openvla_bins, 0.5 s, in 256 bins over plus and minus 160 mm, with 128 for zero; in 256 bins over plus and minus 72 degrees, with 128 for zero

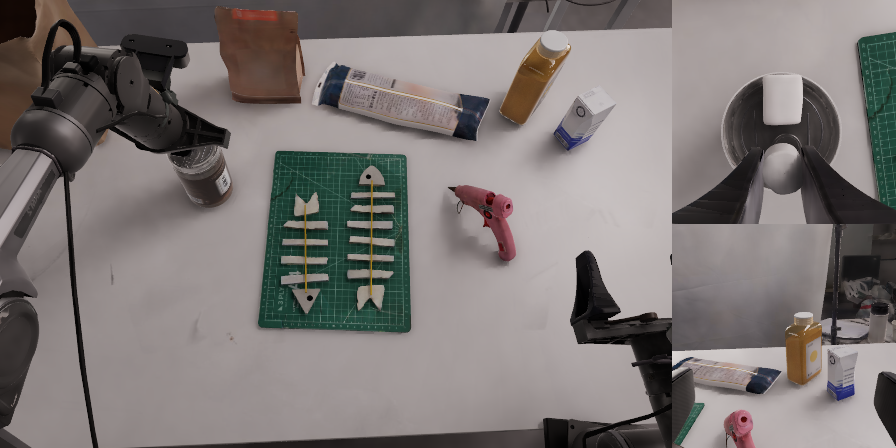R 314 42 543, -7 -88 46, 99 -3 10, 100. L -206 -110 699, 6 11 99, 98 18 -8, 18. Camera 744, 0 -42 -91

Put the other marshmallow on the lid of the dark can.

128 128 128 128 128 128 255 129 131 133 128 128 128 45
